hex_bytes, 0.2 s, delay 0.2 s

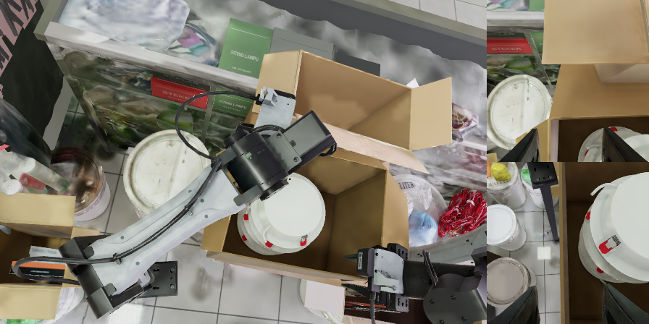R 305 605 13, -63 77 11, 15 -2 99, 45. L 138 588 256, 13 78 61, 98 -2 -18, 43. Camera 892, 17 93 32, 98 -18 0

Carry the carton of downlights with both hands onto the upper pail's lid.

8008008008008008008D57C67EF8247F47E27F68E9
